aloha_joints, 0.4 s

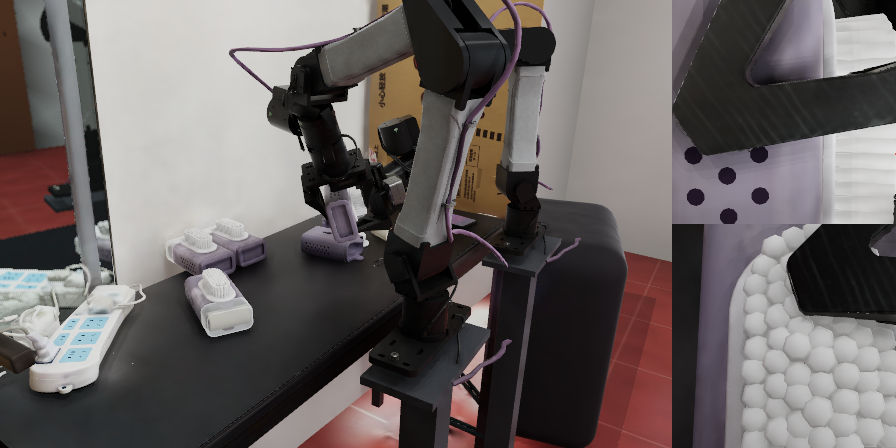R joints 35 91 22 50 -36 -92, 241 63 137, 28 92 -27, 25 20 95, 89. L joints -15 78 57 -63 25 35, 214 100 153, -2 -44 -90, -78 -56 29, 64. Camera -272 868 447, 52 -79 -34, -83 -55 0
[-0.259, 1.368, 1.003, -1.103, 0.440, 0.609, 0.72, 0.619, 1.594, 0.384, 0.869, -0.628, -1.601, 1.00]

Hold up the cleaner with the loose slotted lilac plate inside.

[-0.259, 1.368, 1.002, -1.103, 0.440, 0.609, 0.44, 0.624, 1.612, 0.407, 0.893, -0.616, -1.594, 1.00]
